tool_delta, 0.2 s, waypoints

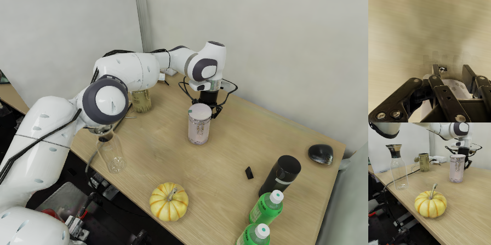R 94 747 669, -9 97 -23, 90 -2 -43, 36. Camera 779, 0 75 66, 100 0 0

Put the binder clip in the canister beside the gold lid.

R496495505502500505499
